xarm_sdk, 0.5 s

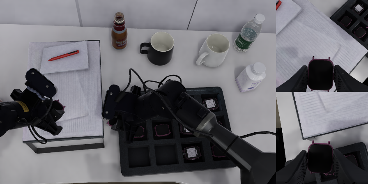R 240 34 190, 7 48 -88, 99 -15 -1, 38. L 252 195 227, 42 -32 -85, -64 -77 -2, 38. Camera -14 21 933, 41 -5 -91, 1 -100 6
right.set_servo_cartesian([239.9, 34.3, 190.1, -179.6, -28.7, 81.2])
right.set_gripper_position(324)
left.set_servo_cartesian([251.9, 195.4, 227.1, -178.5, -32.0, -40.3])
left.set_gripper_position(321)

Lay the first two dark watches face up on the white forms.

right.set_servo_cartesian([251.9, 64.0, 213.6, -180.1, -30.8, 78.0])
right.set_gripper_position(233)
left.set_servo_cartesian([251.2, 199.9, 222.6, -179.4, -31.7, -40.0])
left.set_gripper_position(235)
